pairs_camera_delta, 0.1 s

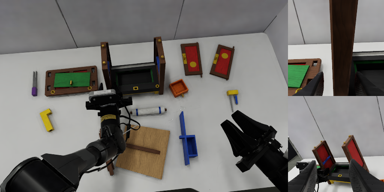R 195 55 472, -62 -73 28, 71 -38 59, 40. L -119 -31 728, -14 -77 63, 99 -10 10, 37. Camera 760, 1 -37 -93

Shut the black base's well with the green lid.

R: rotation rx=-0.1 ry=-0.1 rz=+0.0 grip=+1 | L: position x=+1 y=+0 z=+0 rotation rx=-0.4 ry=+0.2 rz=+0.2 grip=+3
